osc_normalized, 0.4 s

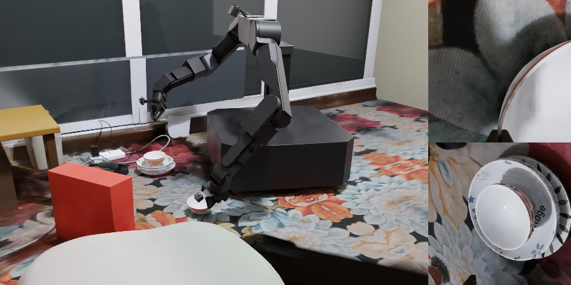R 582 -207 240, 26 53 -80, -34 -73 -59, 28. L 376 430 52, 23 -30 -93, 54 -76 37, 2. Base. Camera 579 1967 890, -13 -93 -34, -99 14 0

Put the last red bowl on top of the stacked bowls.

[0.000, 0.000, 0.000, 0.000, 0.000, 0.000, 0.43, -0.002, -0.032, 0.050, -0.005, 0.025, 0.016, 1.00, 0.000, 0.000, 0.002]
